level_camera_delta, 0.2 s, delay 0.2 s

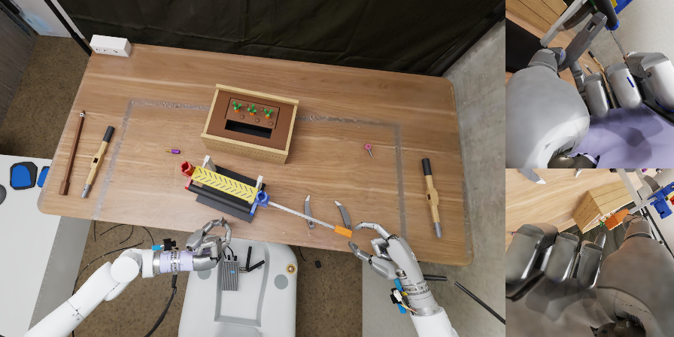R 270 711 9, -79 51 36, -42 -1 -91, 34, tips -64 -138 231, -60 -181 231, -30 -142 132, -10 -145 128, 10 -152 121. L -89 801 52, 46 -9 88, 88 -8 -47, 5, tips -49 165 210, -50 180 213, -24 158 120, -4 160 116, 15 166 107. Camera 882, 0 96 27, 100 0 0

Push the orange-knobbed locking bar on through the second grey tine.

R488506506500500500503i500500500r500500500l500500500 L500500500500500500495t500500500r500500500
